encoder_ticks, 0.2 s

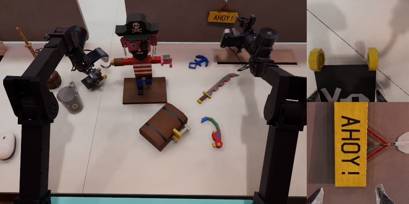R joints -9 142 112 33 -23 -91, 705 -342 167, 97 25 -1, 1 2 100, 54. L joints -3 143 137 -73 6 44, 521 256 37, 12 -12 -98, -74 -67 -1, 56. Camera -21 -14 690, 54 2 -84, 2 -100 -1
1946,3665,3317,2420,1788,1016,54,2014,3681,3610,1215,2118,2554,56

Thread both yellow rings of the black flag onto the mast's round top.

1946,3665,3317,2420,1788,1016,55,2013,3686,3669,1157,2118,2553,15
